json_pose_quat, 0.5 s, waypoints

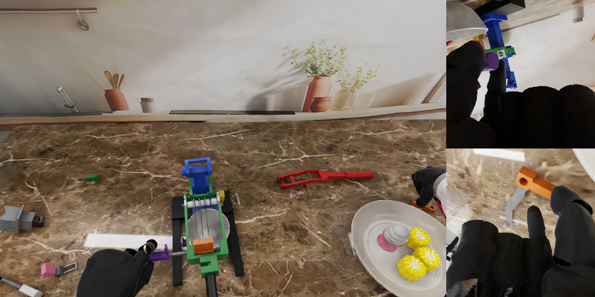R 540 -547 26, 10 18 -98, -76 64 4, 20, tips 8 -134 197, 17 -156 186, -25 -133 94, -8 -135 88, 8 -125 80. L 354 130 103, 51 -64 -57, 80 11 59, 13, tips 0 138 196, 5 154 185, -23 131 94, -13 128 84, 4 124 76. Camera 160 -10 625, 69 0 -73, 0 -100 0
{"right": {"position": [0.540, -0.547, 0.026], "rotation": [0.086, -0.418, 0.902, 0.061], "gripper": 0.020, "thumb": [0.008, -0.134, 0.197], "index": [0.017, -0.156, 0.186], "middle": [-0.025, -0.133, 0.094], "ring": [-0.008, -0.135, 0.088], "little": [0.008, -0.125, 0.080]}, "left": {"position": [0.354, 0.130, 0.103], "rotation": [0.461, 0.666, 0.585, -0.021], "gripper": 0.013, "thumb": [0.000, 0.138, 0.196], "index": [0.005, 0.154, 0.185], "middle": [-0.023, 0.131, 0.094], "ring": [-0.013, 0.128, 0.084], "little": [0.004, 0.124, 0.076]}}

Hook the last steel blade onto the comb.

{"right": {"position": [0.540, -0.547, 0.011], "rotation": [0.085, -0.420, 0.902, 0.060], "gripper": 0.023}, "left": {"rotation": [0.461, 0.666, 0.586, -0.022], "gripper": 0.000}}
